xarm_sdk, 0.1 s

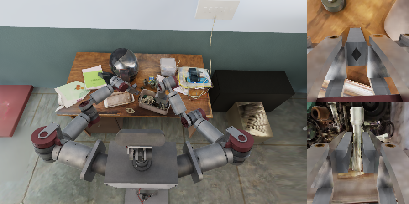R 462 -115 56, 16 -7 -98, -37 -93 1, 12. L 602 79 21, 30 -39 -87, -80 -61 0, 0. Camera -179 -34 1234, 50 -1 -87, 1 -100 2
right.set_servo_cartesian([462.3, -114.6, 56.1, 179.6, -10.2, -21.9])
right.set_gripper_position(123)
left.set_servo_cartesian([602.0, 78.7, 20.6, 180.0, -29.6, -52.8])
left.set_gripper_position(0)

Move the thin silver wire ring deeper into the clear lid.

right.set_servo_cartesian([462.3, -114.6, 56.2, 179.6, -10.2, -21.9])
right.set_gripper_position(0)
left.set_servo_cartesian([602.0, 78.4, 18.5, 179.9, -29.8, -52.9])
